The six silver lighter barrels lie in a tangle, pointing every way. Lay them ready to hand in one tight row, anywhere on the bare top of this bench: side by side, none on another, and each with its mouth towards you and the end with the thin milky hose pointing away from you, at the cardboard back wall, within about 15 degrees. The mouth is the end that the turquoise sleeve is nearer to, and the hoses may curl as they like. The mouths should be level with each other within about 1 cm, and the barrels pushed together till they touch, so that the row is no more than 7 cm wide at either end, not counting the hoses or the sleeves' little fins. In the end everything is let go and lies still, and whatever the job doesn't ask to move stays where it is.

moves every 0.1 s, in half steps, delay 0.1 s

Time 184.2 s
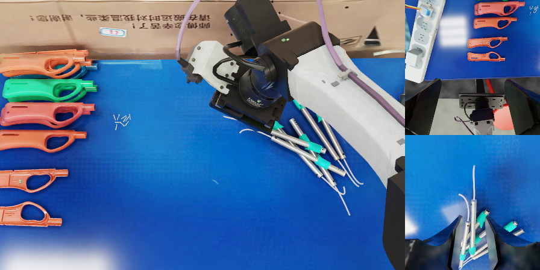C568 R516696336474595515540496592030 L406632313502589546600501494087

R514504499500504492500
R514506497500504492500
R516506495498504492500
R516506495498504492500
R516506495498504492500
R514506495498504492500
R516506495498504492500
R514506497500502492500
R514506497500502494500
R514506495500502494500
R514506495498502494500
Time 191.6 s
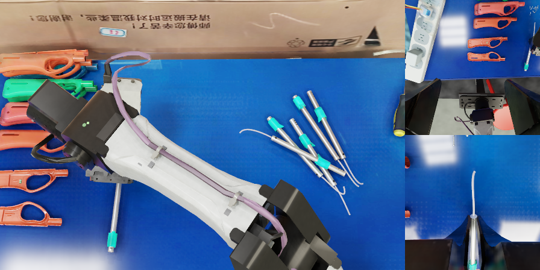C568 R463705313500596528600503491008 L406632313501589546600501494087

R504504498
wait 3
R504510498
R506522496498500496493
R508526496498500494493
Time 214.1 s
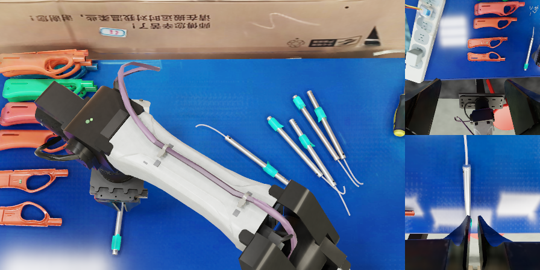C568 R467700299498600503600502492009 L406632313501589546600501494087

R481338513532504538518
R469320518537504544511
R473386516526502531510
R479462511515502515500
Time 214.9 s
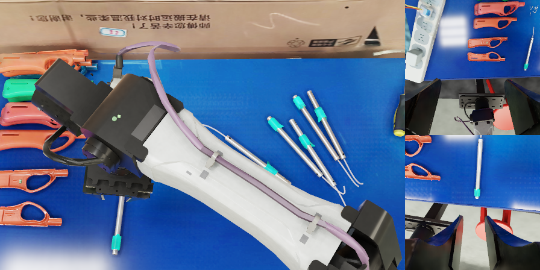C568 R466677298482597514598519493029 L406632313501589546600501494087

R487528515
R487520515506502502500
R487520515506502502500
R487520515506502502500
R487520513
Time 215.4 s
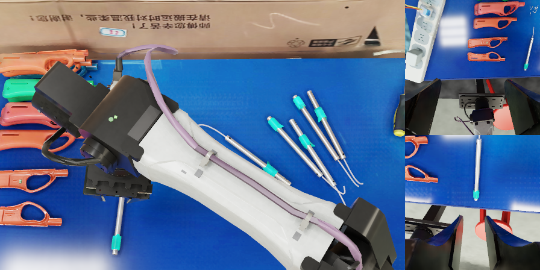C568 R466678298483598513598518492029 L406632313501589546600501494087

R487520513
R489518511
R491518511
R493518510
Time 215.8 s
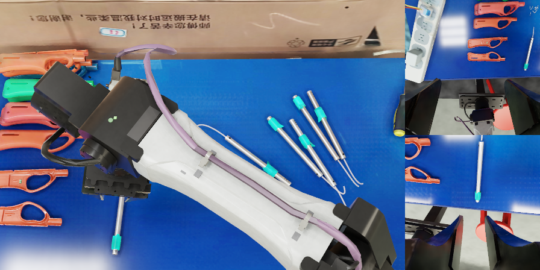C568 R466679298482597514598519493029 L406632313501589546600501494087

R492518508
R492518508
R492518508
R492518508
R494518508
R494518508
R494518508
R492518508
R492516508
R492516508
R492516508
R492516508
R492516508
R492516508
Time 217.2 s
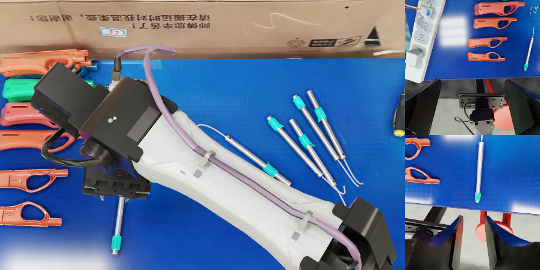C568 R465679299482597515598519493029 L406632313501589546600501494087

R494516508
R496514506
R498508504
hold
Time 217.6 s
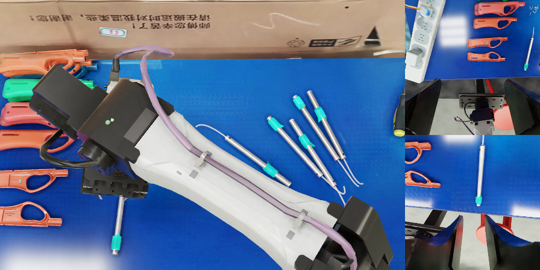C568 R465681299482597516598519492029 L406632313501589546600501494087

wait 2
R517498509502492498500
R533496516506484498500
R570492532510464493500
R603476548518448493500
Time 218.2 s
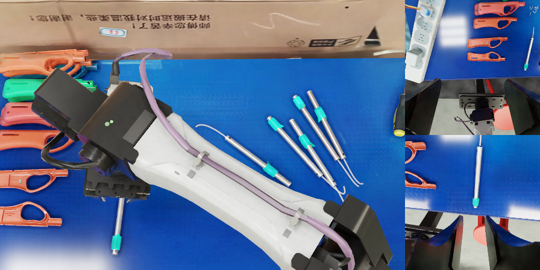C568 R467685299485598514599515496029 L406632313501589546600501494087

R632440573526430497500
R645416586534416500500
R649414590536406498500
R651428584536398492500
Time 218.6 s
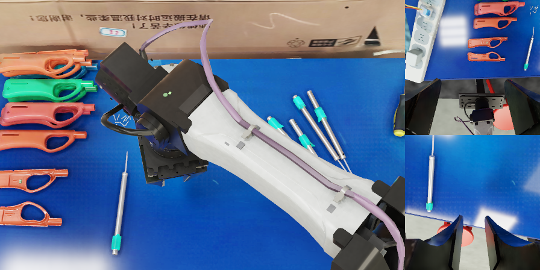C568 R488684309488598515597508524029 L406632313501589546600501494087

R636444572533404488500
R622454563529410486500
R585474547519428489500
R556492535512444491500
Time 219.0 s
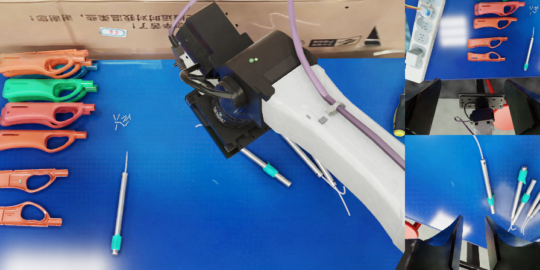C568 R510680320489597521580497560029 L406632313501589546600501494087

R527504520504462496500
R513512509500474498500
R504506506500484500500
R502506502498490500500
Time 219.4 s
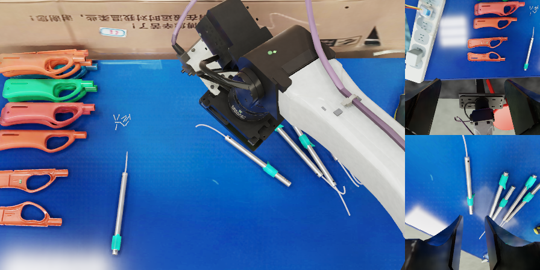C568 R515682324489597521568492573029 L406632313501589546600501494087

R502504502498494502500
hold
hold
hold
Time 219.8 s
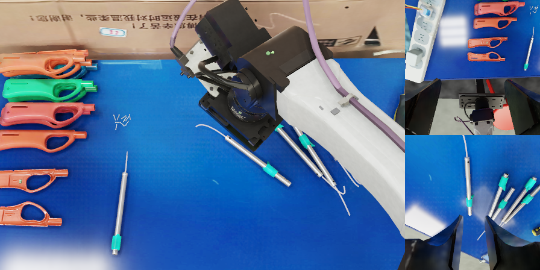C568 R515682324490597520567492574029 L406632313501589546600501494087

R504514500496496498500
R506532502494498494500
R508558498485498491500
R510578493481500487500
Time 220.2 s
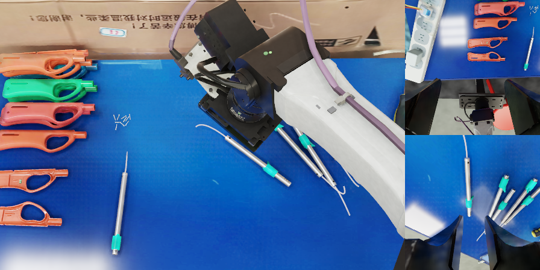C568 R515685324491598519566492575029 L406632313501589546600501494087

R511584489479500485500
R513578487479500487500
R513564487483500489500
R511554487485500491500
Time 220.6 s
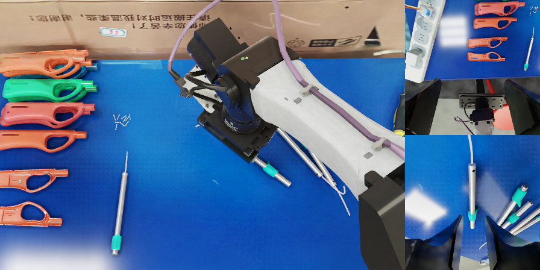C568 R517699322498600507566495575029 L406632313501589546600501494087

R511542489488500493500
R511534487490500493500
R511526489490500493500
R511522489492500494500
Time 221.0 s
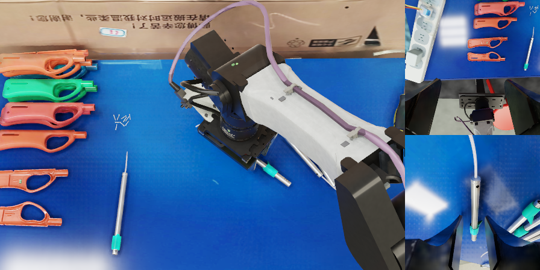C568 R517706321502600502565497576029 L406632313501589546600501494087

R511520489492500494500
R511526487490500495500
R511526487490500495471
R511526487490500495471
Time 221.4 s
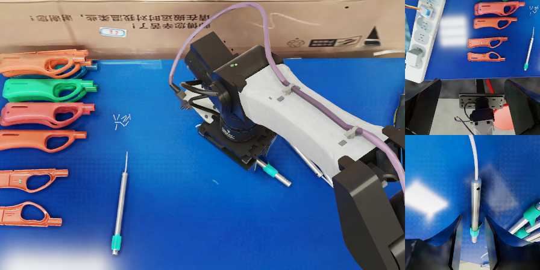C568 R517707321502600501565498576022 L406632313501589546600501494087

R514524491492500492485
R516522493492500492493
R514520491492500492493
R514520491492500492493
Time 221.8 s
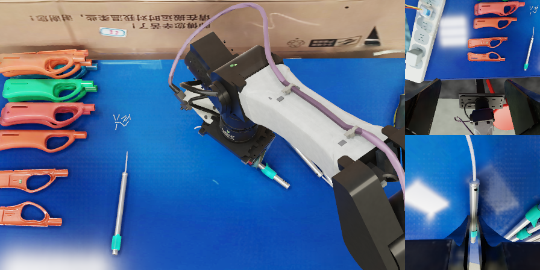C568 R517707321502600501565498576008 L406632313501589546600501494087

R508494498498500498493
R502468506506500502493
R499438512512500507493
R495410518519500511493
R477396513523508515493
R462390506523518517493
R429412484515538517493
R398436466507554516493
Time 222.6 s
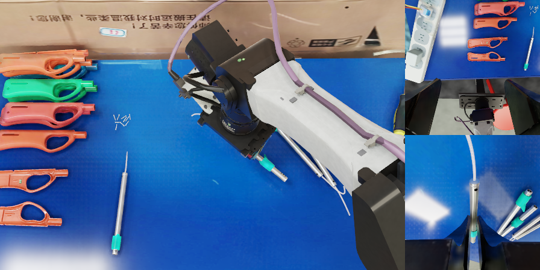C568 R514699322496600508569496573008 L406632313501589546600501494087

R365450444499572516493
R352462430491586517493
R351480420481598513493
R359492416474604509493
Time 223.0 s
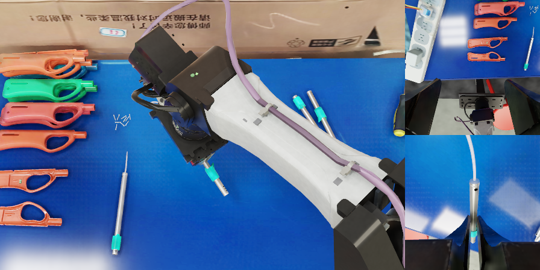C568 R492692316489598515586502550008 L406632313501589546600501494087

R379504421472598504493
R395514424472590500493
R434532438474572493493
R465548448473556488493
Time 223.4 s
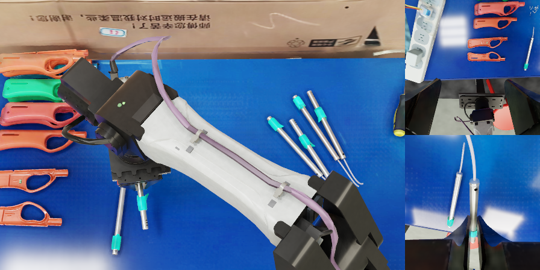C568 R470695306489599511599510511008 L406632313501589546600501494087

R496548460477538483493
R508542469481524485493
R513522477485514489493
R513506483490510493493
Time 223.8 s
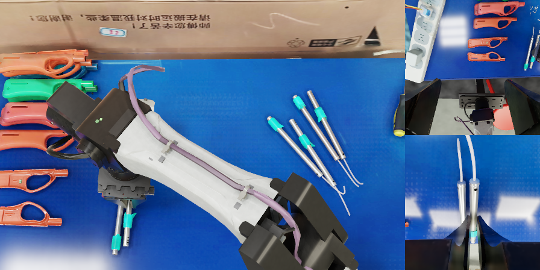C568 R467705302496600505600504493008 L406632313501589546600501494087

R511498485490508495493
R511496485490506495493
R511496483490504495493
R511494483490504495493
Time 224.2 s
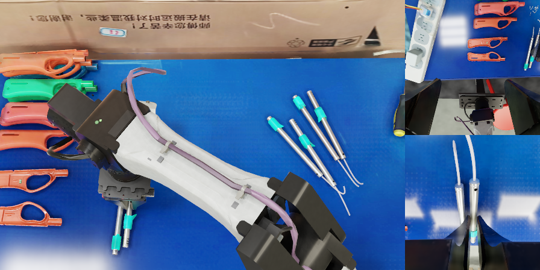C568 R468706302497600504600503492008 L406632313501589546600501494087

R509492483492504494493
R509490483492504496493
R507490486492504496493
R509490485492504496493
R507490486492504496493
R507490486492504496493
R507490486492504496493
R509490485492504496493
R507490486492504496493
R507492488492504496493
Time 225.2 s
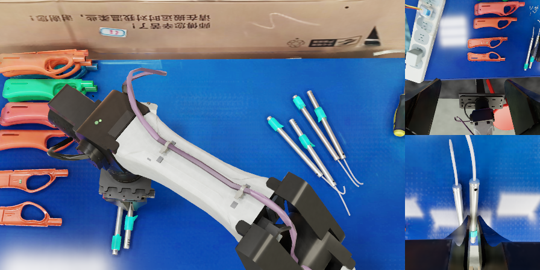C568 R468706301498600503600503491008 L406632313501589546600501494087

R505492488494502496493
R507494488494502496493
R507494488494502496493
R509494489494502496493
